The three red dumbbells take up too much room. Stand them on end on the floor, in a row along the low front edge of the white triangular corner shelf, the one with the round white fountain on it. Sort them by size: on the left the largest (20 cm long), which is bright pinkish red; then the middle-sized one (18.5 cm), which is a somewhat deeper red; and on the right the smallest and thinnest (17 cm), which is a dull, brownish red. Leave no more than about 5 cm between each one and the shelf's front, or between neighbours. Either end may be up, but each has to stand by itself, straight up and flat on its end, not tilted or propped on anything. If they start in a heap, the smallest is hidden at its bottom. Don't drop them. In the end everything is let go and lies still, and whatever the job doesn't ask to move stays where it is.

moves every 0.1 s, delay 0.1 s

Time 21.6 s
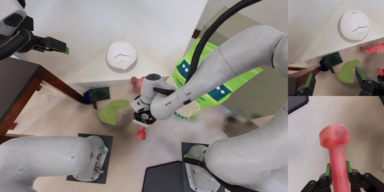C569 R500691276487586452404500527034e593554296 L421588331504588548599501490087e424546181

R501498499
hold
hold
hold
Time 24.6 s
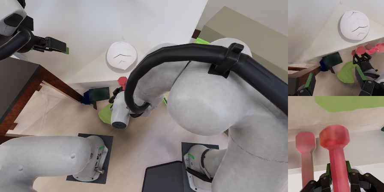C569 R468687344495553585400500494034e534552279 L421588331504588548599501490087e424546181

R497499506
R498500505
R498501505
R498501505
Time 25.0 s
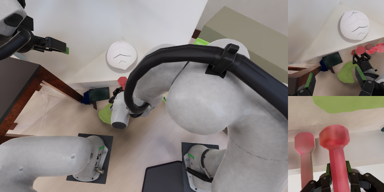C569 R468687345495552585400500494034e534553279 L421588331504588548599501490087e424546181

R498501505
R498501505
R498501505
R499501503
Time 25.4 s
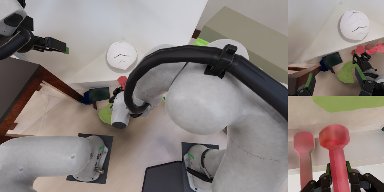C569 R467687345495552586400500494034e534553279 L421588331504588548599501490087e424546181

R499502502
R499502501
R499502501
hold
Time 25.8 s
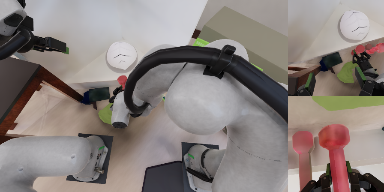C569 R467687346495551586400500494034e533553279 L421588331504588548599501490087e424546181

hold
R499501499502500500490
R500500498503500500490
R500500497504500500490
R500500496504500500490
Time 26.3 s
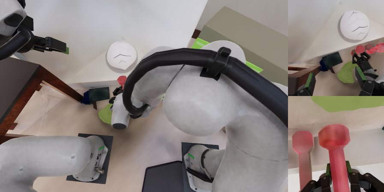C569 R467687345495548587400500494034e532554279 L421588331504588548599501490087e424546181

R500500496503500500490
R500500497503500500490
hold
hold
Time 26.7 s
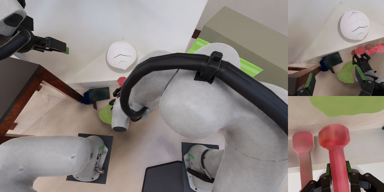C569 R467687344495545589400501494034e531555278 L421588331504588548599501490087e424546181

hold
hold
R500500500500500500522
R500500500500500500522
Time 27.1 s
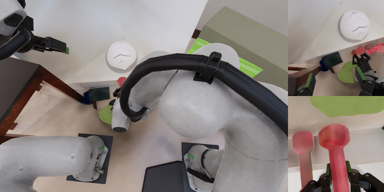C569 R467687344495544589400501494034e530555278 L421588331504588548599501490087e424546181

R500497495500500500522
R502495489500500500515
R506486472500501500506
R510479459
